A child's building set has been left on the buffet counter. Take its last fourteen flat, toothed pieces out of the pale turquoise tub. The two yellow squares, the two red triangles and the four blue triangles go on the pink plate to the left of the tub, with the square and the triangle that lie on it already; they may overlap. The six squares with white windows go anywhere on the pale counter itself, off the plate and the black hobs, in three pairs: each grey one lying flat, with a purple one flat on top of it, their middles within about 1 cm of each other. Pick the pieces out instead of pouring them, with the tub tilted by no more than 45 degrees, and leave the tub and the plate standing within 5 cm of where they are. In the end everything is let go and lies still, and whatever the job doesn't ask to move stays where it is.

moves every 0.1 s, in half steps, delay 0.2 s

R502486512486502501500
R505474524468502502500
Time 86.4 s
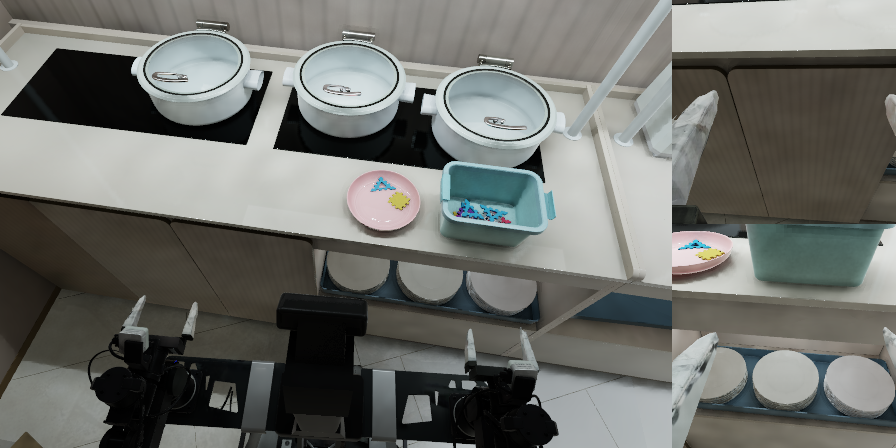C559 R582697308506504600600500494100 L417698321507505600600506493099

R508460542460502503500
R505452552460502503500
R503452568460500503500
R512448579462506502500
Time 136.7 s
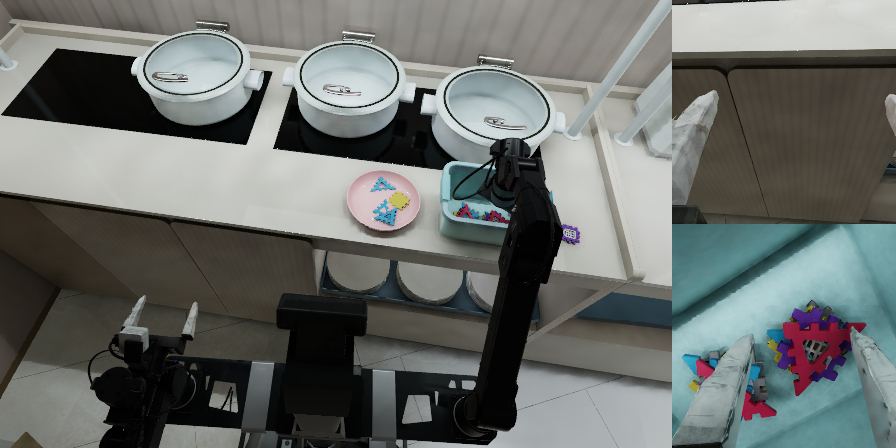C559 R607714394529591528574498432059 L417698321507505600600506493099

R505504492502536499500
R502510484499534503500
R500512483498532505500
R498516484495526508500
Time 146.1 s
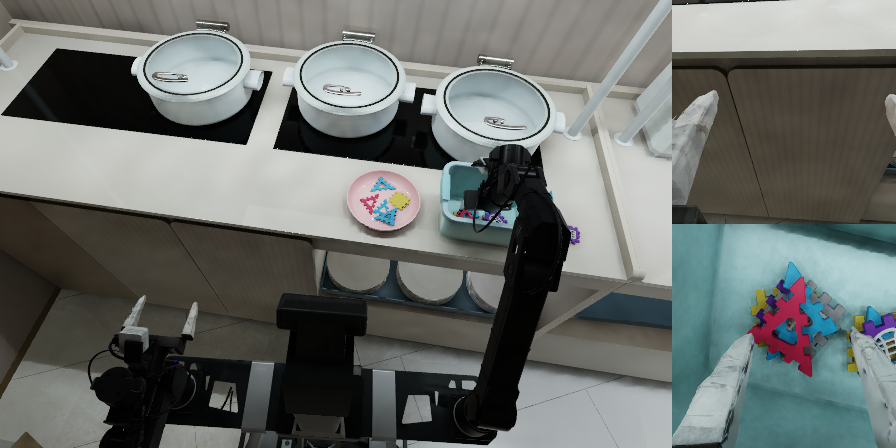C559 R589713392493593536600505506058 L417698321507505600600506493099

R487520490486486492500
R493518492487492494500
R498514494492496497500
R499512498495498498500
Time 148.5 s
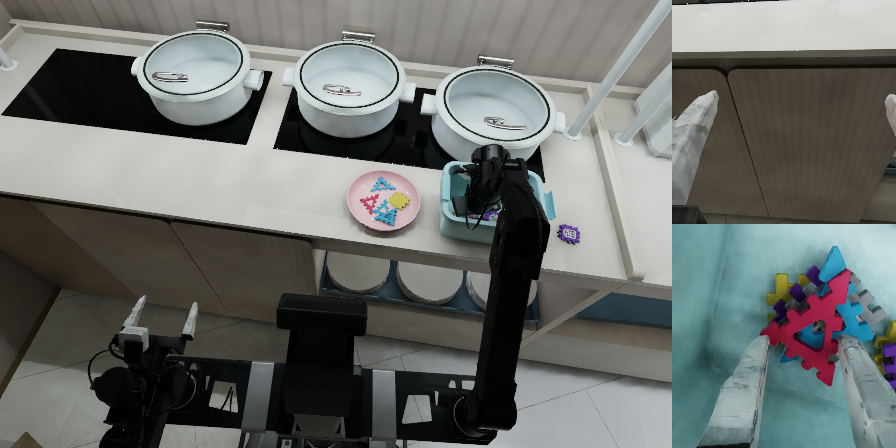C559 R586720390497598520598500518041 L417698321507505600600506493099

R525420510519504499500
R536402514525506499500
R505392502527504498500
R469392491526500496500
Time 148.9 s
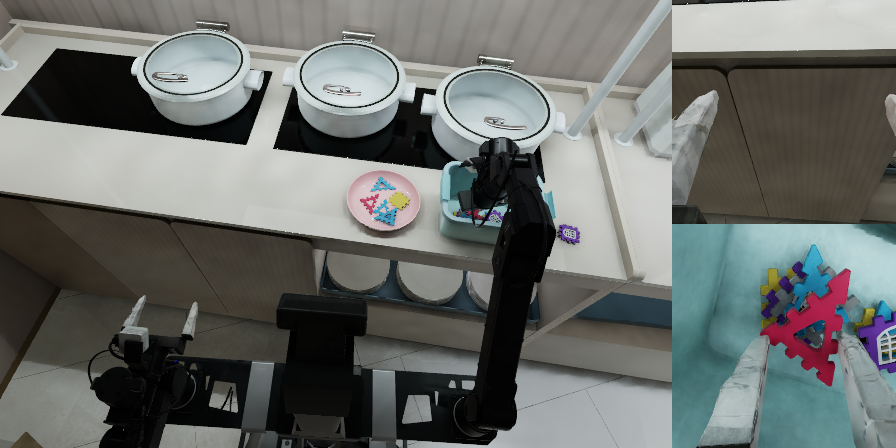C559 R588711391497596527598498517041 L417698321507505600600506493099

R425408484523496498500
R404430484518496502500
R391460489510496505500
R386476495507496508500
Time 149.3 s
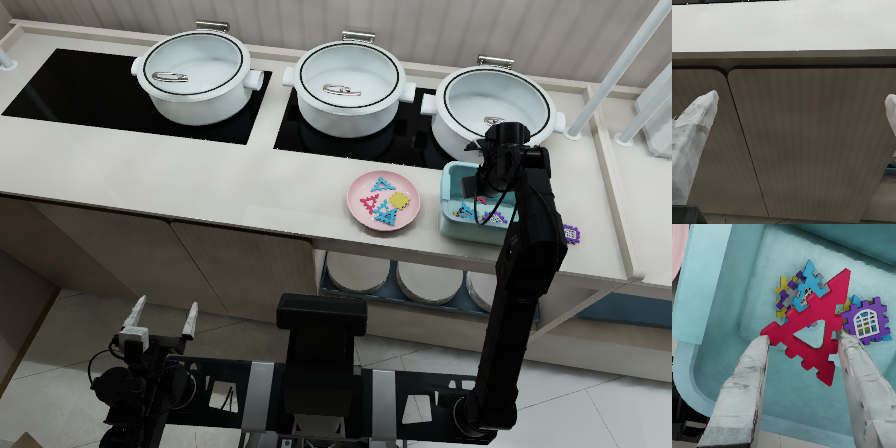C559 R581691389498591542599494516041 L417698321507505600600506493099

R384496505505494509500
R385510513504494509500
R390536521502494510500
R397554527501494508500
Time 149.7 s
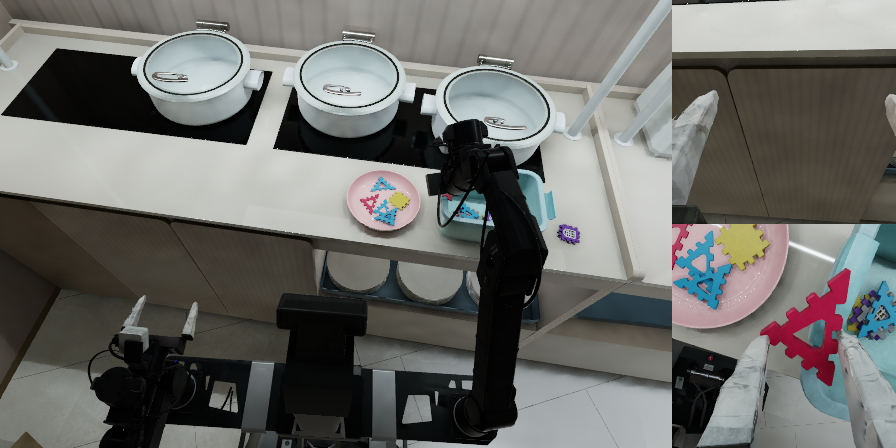C559 R559687388493588546598499518041 L417698321507505600600506493099

R415566529498496505500
R425576529495498504500
R445576530496500500500
R459570531
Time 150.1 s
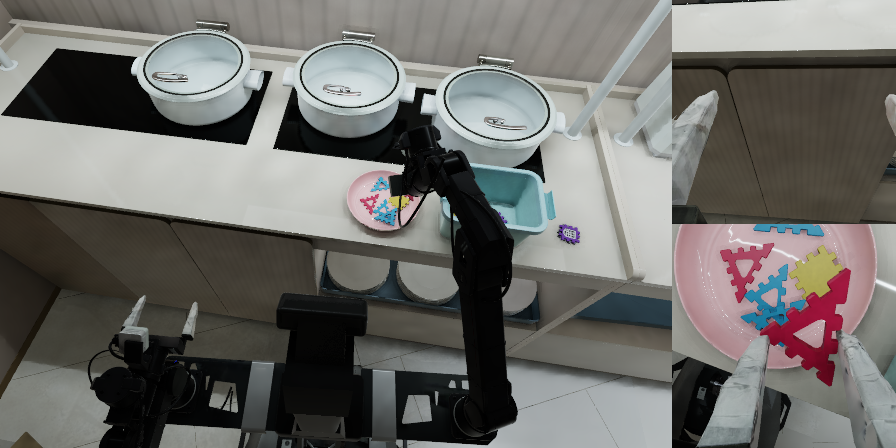C559 R540697394486587547598504521041 L417698321507505600600506493099

R472564528497500497500
R483560524
R492550518497500497500
R494542513
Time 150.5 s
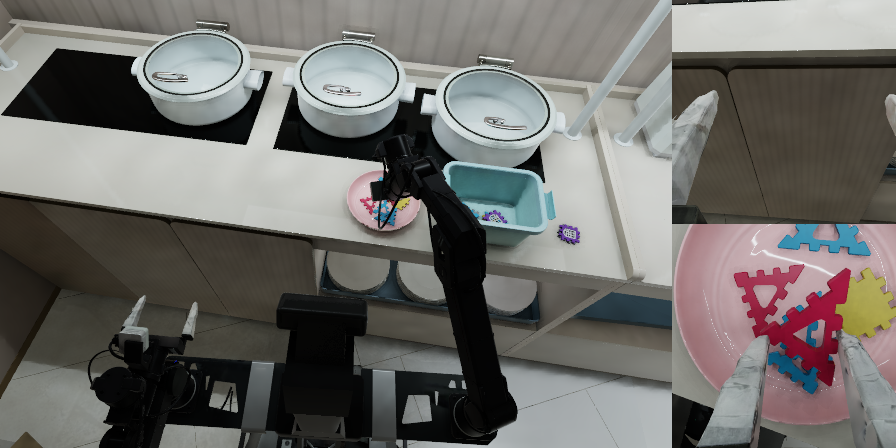C559 R532711399487589545598503521041 L417698321507505600600506493099

R497534508
R499526503
R502516499497500499514
R502506499499500498512
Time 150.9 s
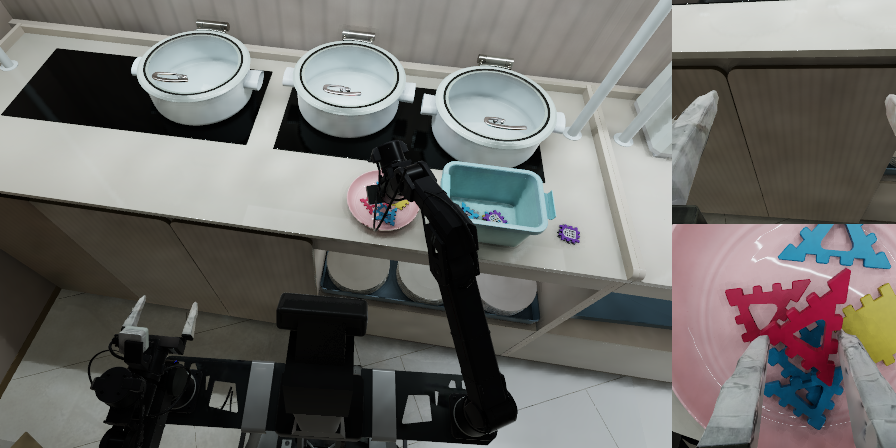C559 R531718402488589544598503521041 L417698321507505600600506493099

R501500502500502500507
hold
hold
hold
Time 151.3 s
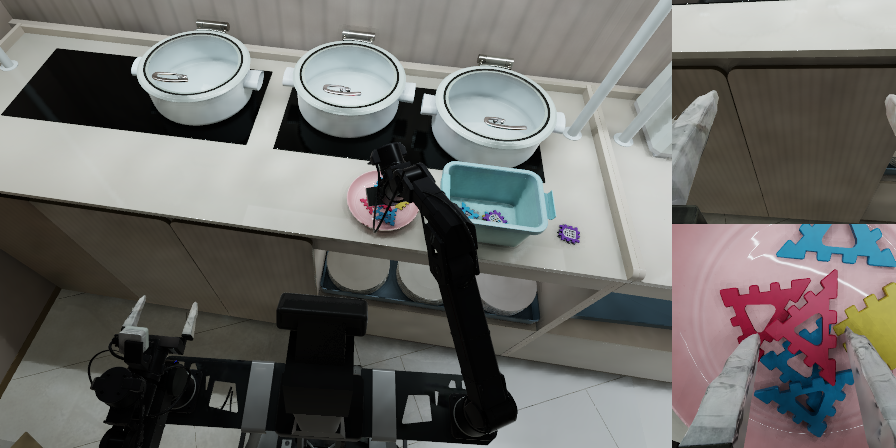C559 R531719402489589543598502521052 L417698321507505600600506493099

hold
R502474495503500501500
R505448490503502503500
R514416482507504506500
R523396476509506507500
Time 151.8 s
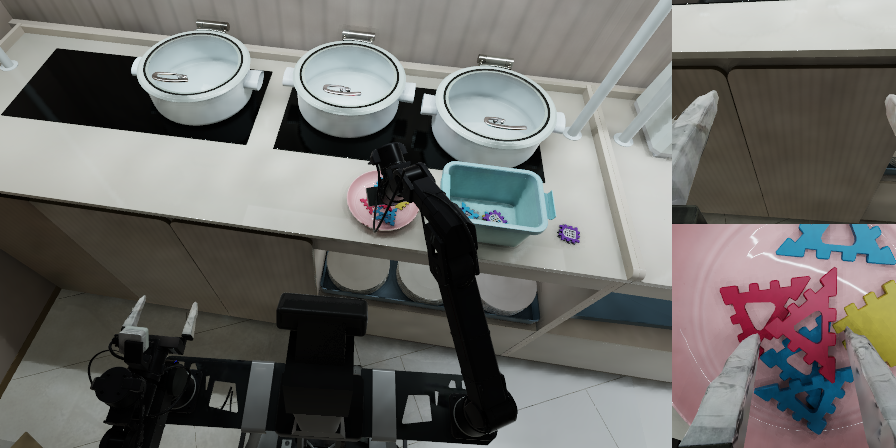C559 R532718401489590543598503520052 L417698321507505600600506493099

R545394467508508505500
R565402468506512504500
R581420471503514501500
R583438476500512500500
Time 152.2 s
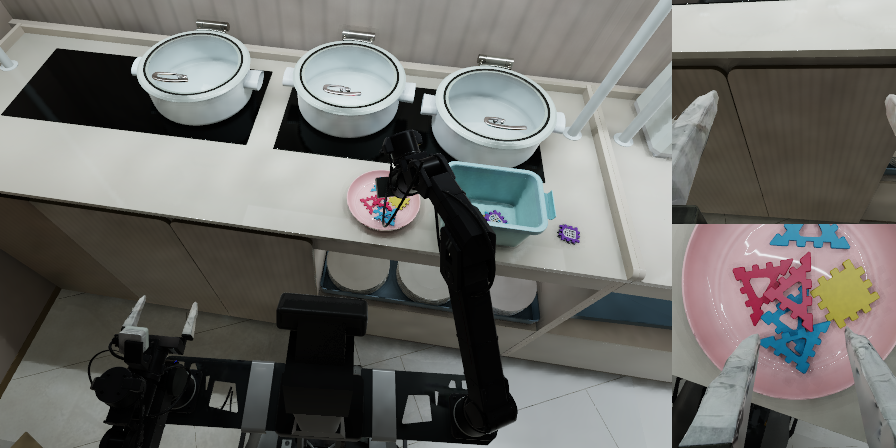C559 R537700396488587548599505516052 L417698321507505600600506493099

R595452480500512500514
R609460481500514500514
R619474479497516499520
R621488481495516498514
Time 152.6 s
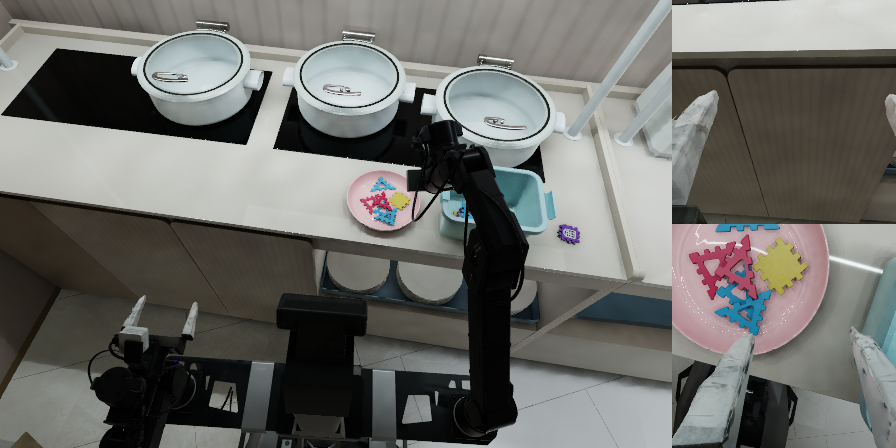C559 R554689391492587548600505508062 L417698321507505600600506493099

R616508483495516498520
R612520484496516500514
R594538487493514498515
R582552490492514497509
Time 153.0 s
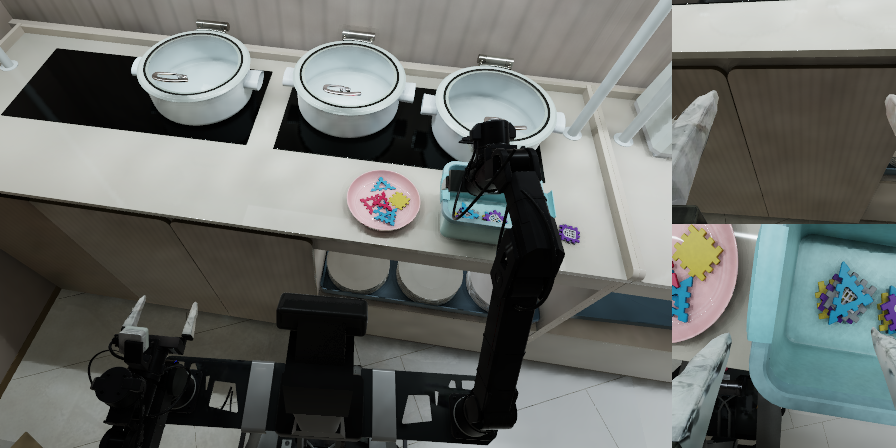C559 R577688388498589546600504497088 L417698321507505600600506493099

R554564494490510497500
R535570497489508498500
R520564503489506498500
R510562505489506498500
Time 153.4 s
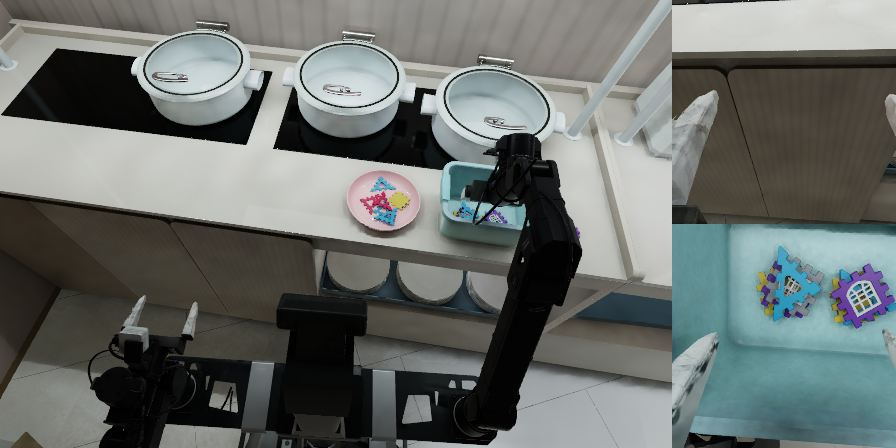C559 R590697387502591542599503489099 L417698321507505600600506493099

R505550507490504497500
R502540506491502499500
R501530504494500500500
R501524502
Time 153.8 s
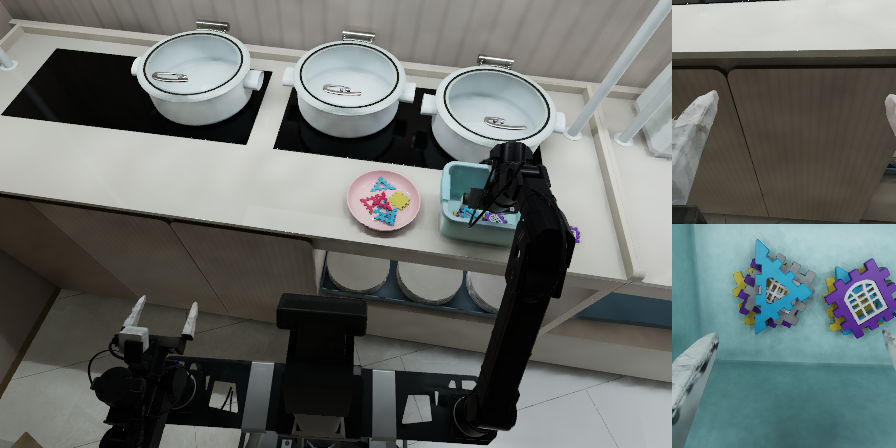C559 R593708388505593535599500486099 L417698321507505600600506493099

R501510502
hold
hold
hold
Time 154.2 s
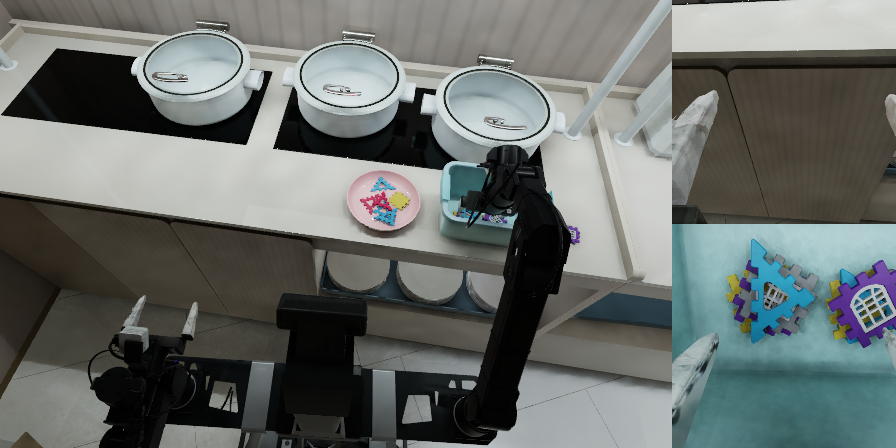C559 R593712388505594533599500486099 L417698321507505600600506493099

R496500519511500502460
R496500538527500502460
R493512531520498501467
R489522515507496502486
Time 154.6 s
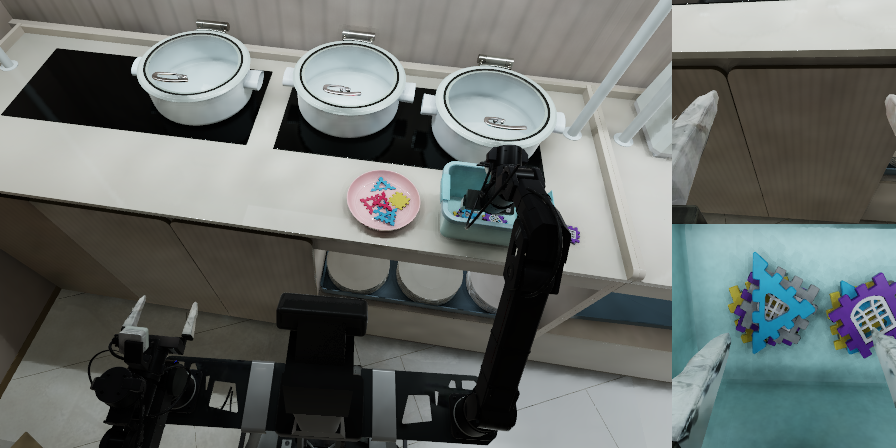C559 R593712391505592539599501486076 L417698321507505600600506493099

R487530501494494502495
R490534491484496502500
R494530490483498500500
R496522495487498501500
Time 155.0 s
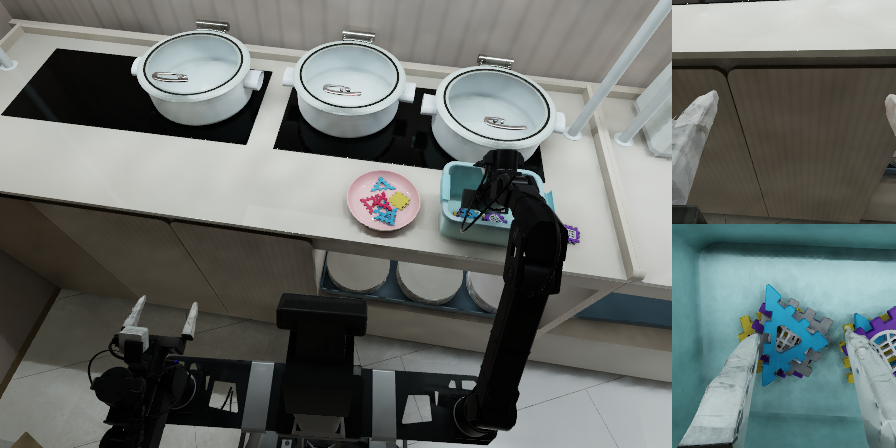C559 R591716394503591542599503487052 L417698321507505600600506493099

R499514496492498501500
R499512498494498500500
R499506498
hold
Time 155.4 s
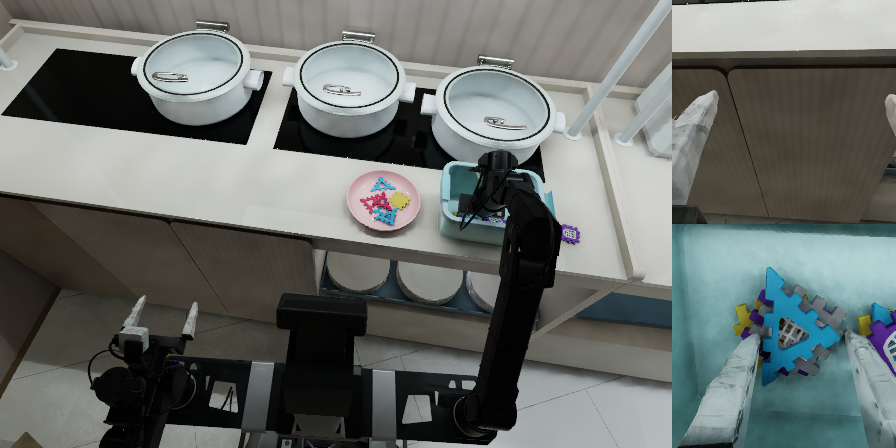C559 R590720392502594534599502488052 L417698321507505600600506493099

hold
hold
R500498500496500501500
R499498498494500500500
R500500500496500501495
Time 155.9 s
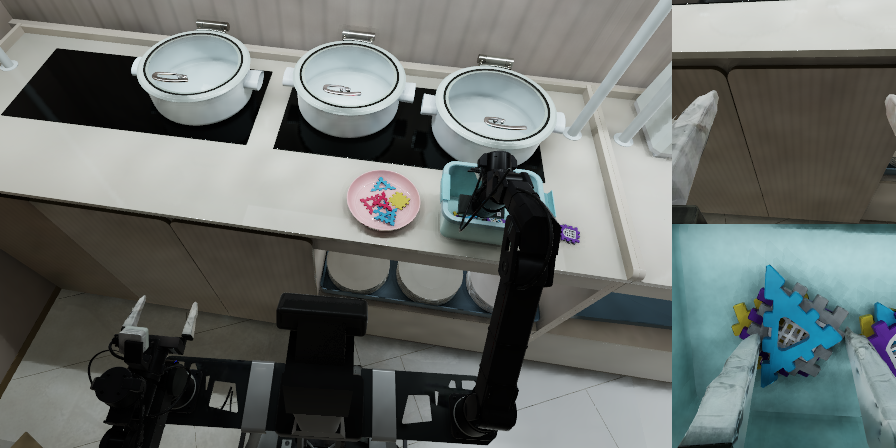C559 R590721392502594533599502488052 L417698321507505600600506493099

R500502500498500501495
R502502499498500501492
R501500497498500501492
R499502498498500501492
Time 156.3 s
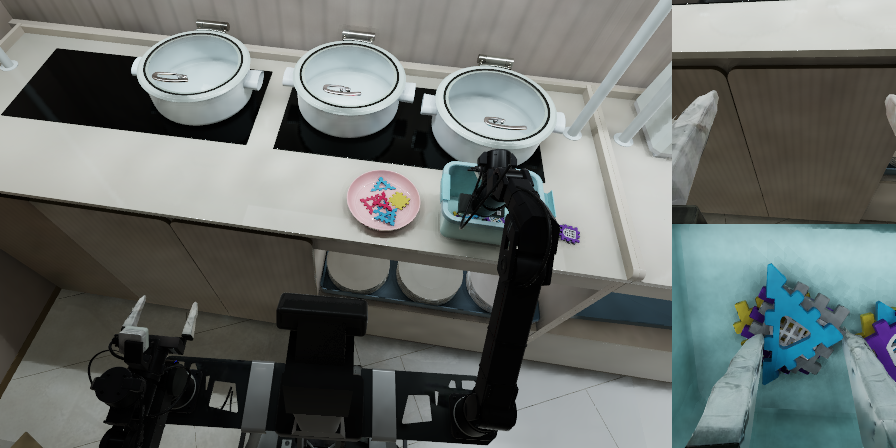C559 R590721392501595531599502488047 L417698321507505600600506493099

R500500500500500500492
R500500500500500500495
R499474498502500499494
R499448498504500499504
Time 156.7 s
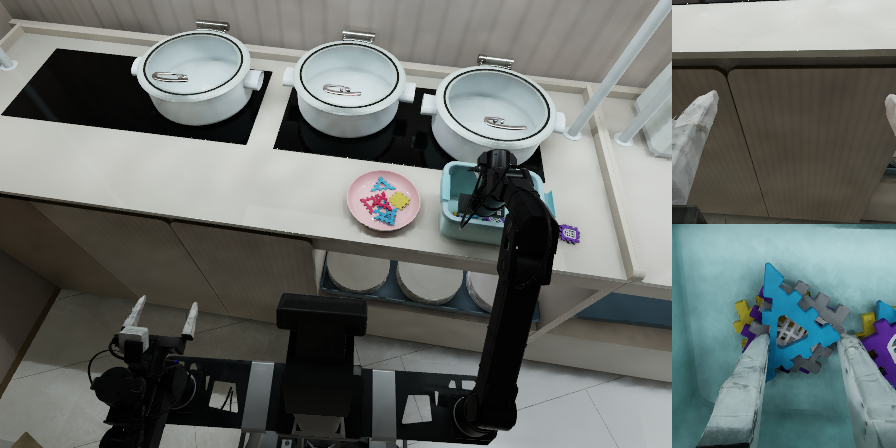C559 R590721392501595530599502488042 L417698321507505600600506493099

R492418497510498498500
R487398494514498499500
R469388493517496500500
R457386493519494499500
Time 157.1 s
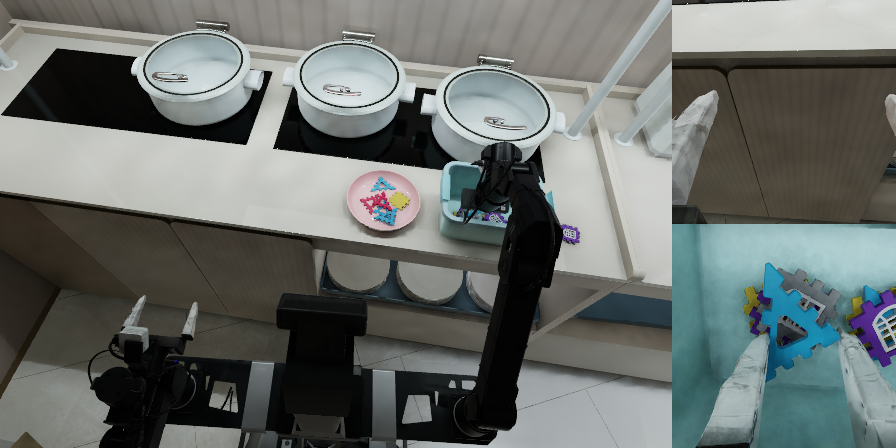C559 R590711391501595532599502489042 L417698321507505600600506493099

R433402494520490501500
R416416499520490503500
R398446503514490503500
R389468507511490502500
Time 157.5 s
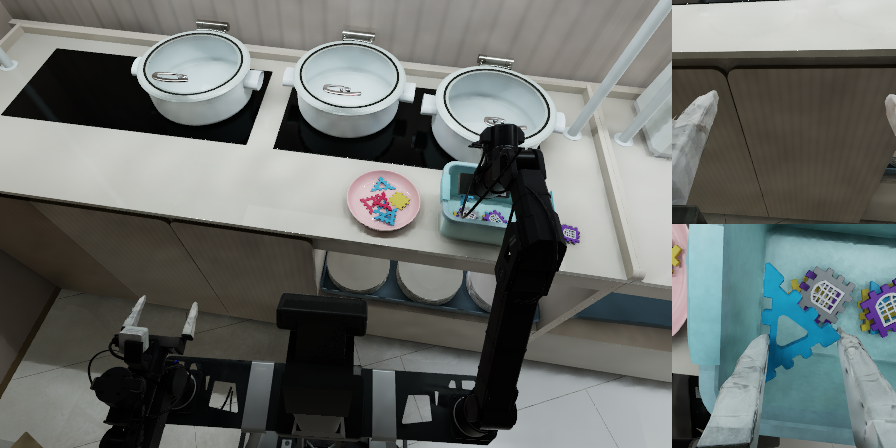C559 R580692389499590543600504494042 L417698321507505600600506493099

R385504515509490501500
R389530518504492500500
R399554522
R407570526499496496500
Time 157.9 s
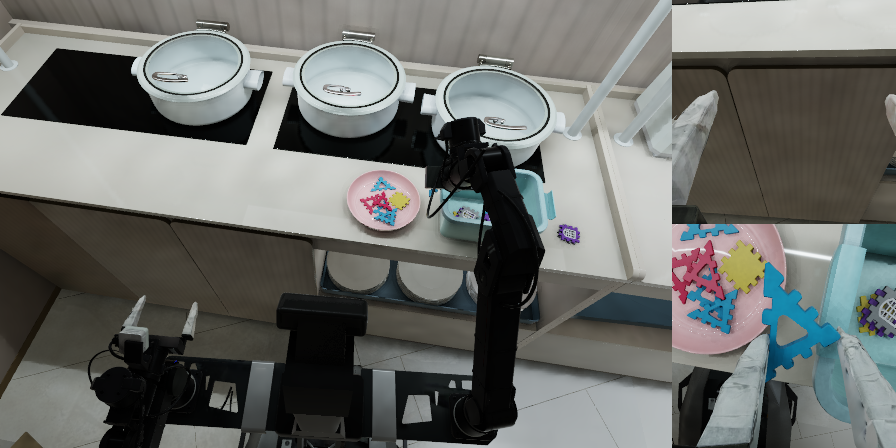C559 R559687391495586550600505500042 L417698321507505600600506493099

R425580529
R437582531497496497500
R466578535496496500500
R488572541496496500500
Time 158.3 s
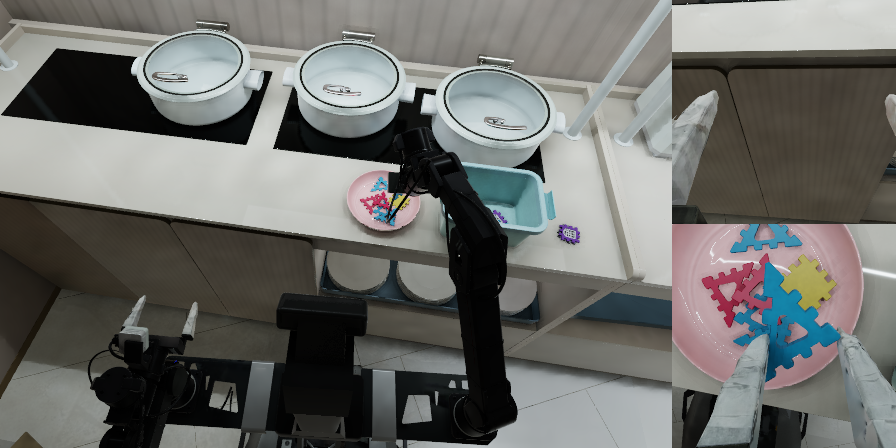C559 R542700397495586550600504503042 L417698321507505600600506493099

R513556538496498501500
R526546535496496501500
R528538523496498501500
R524532517496500501500
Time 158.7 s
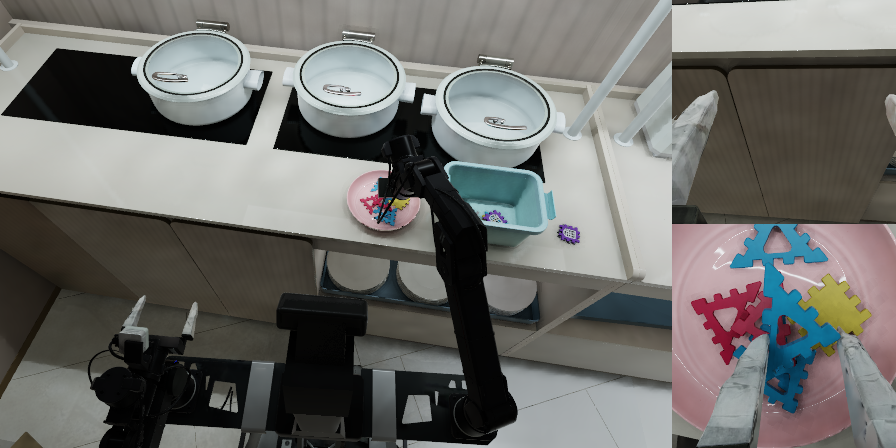C559 R540713403494588546600504506042 L417698321507505600600506493099

R515526505494498500500
R508524499
R504512499498500501514
R503504497498500501512
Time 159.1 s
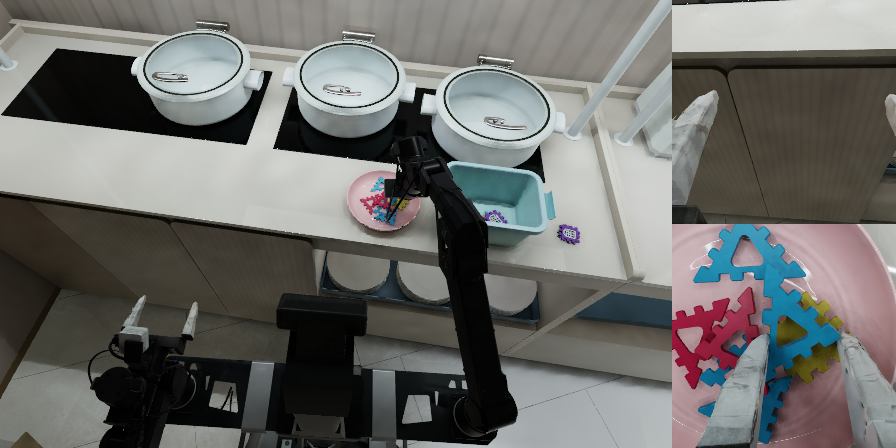C559 R543719406492590544600505507042 L417698321507505600600506493099

R503496501500500500507
R503496501
R501496502
hold
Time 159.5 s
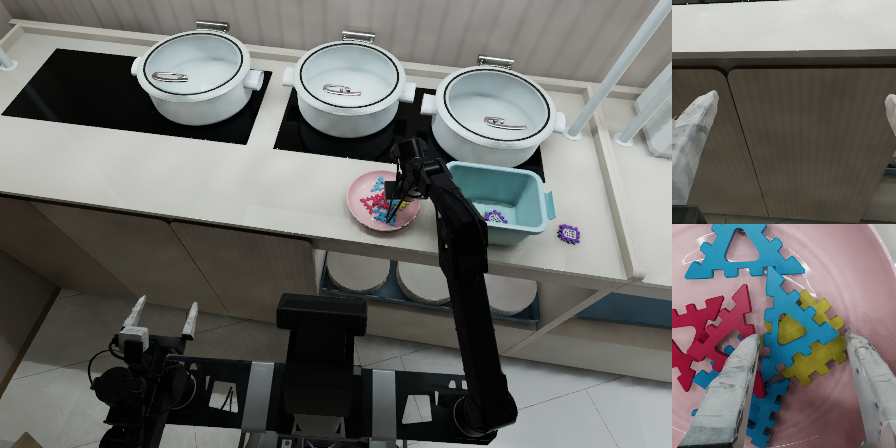C559 R543720406492590543600505507052 L417698321507505600600506493099

hold
R493480498504504499500
R483460496509508496500
R469442482512510498500
R456432465512512498500
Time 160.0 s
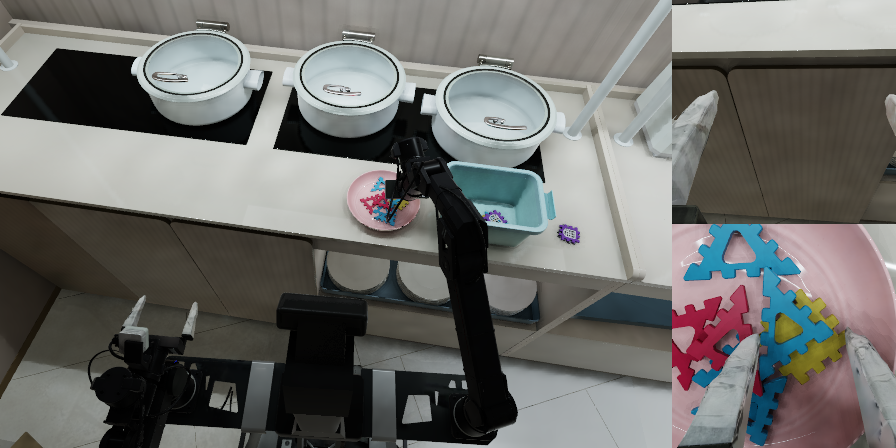C559 R544719406494590544600504505052 L417698321507505600600506493099

R479414452510508503500
R503406447505504509500
R537408458504504511500
R552416467504500511500
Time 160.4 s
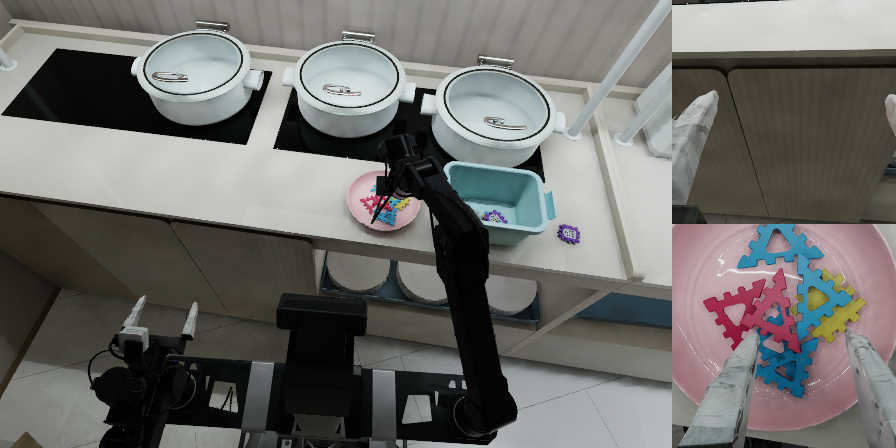C559 R539705399497586550600504499052 L417698321507505600600506493099

R568432471499500509505
R573442474498500507505
R591452480500502504515
R604458481499504503513
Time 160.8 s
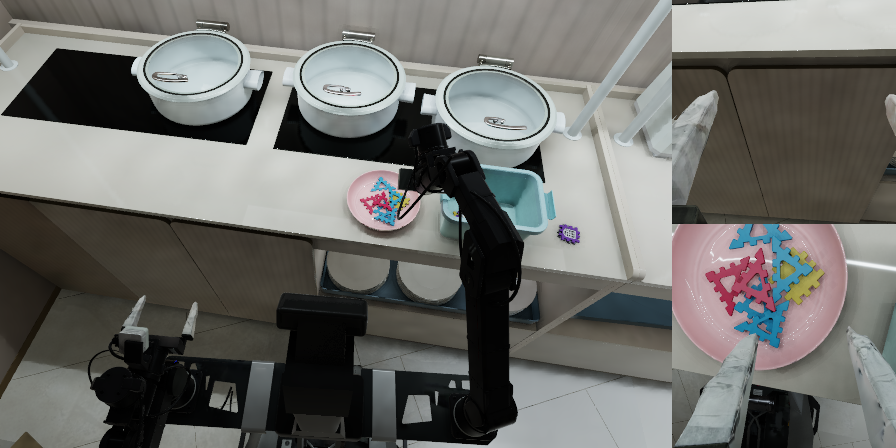C559 R549690393491586551599511499056 L417698321507505600600506493099

R616480483497510497519
R616502485495512493513
R608526486491512493518
R601542489491512493513
